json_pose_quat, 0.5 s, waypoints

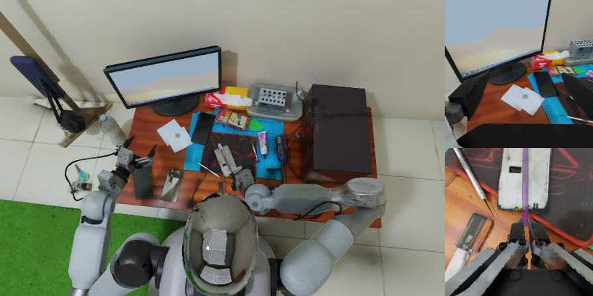R 377 -38 21, 45 28 -85, 52 -85 0, 6. L 415 325 277, 92 -27 -27, -28 -96 0, 92. Camera 19 5 1308, 36 2 -93, 10 -99 2
{"right": {"position": [0.377, -0.038, 0.021], "rotation": [0.076, -0.925, -0.259, -0.267], "gripper": 0.006}, "left": {"position": [0.415, 0.325, 0.277], "rotation": [0.086, 0.790, -0.111, 0.596], "gripper": 0.092}}

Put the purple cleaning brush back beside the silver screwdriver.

{"right": {"position": [0.399, -0.073, 0.072], "rotation": [0.063, -0.937, -0.215, -0.266], "gripper": 0.000}}
